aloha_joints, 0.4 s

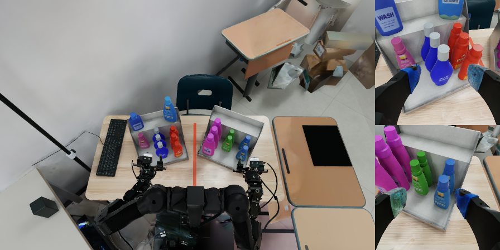R joints -42 17 37 133 39 12 -30, 251 -267 288, 94 0 -34, 0 -100 0, 59. L joints 61 -63 -20 134 -56 26 -2, 265 219 275, 93 -9 -35, -10 -100 -1, 60. Camera -180 11 1345, 51 3 -86, 3 -100 -2
[1.064, -1.099, -0.347, 2.346, -0.983, 0.447, -0.033, 0.65, -0.729, 0.299, 0.649, 2.318, 0.675, 0.206, -0.526, 0.65]

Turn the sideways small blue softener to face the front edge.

done
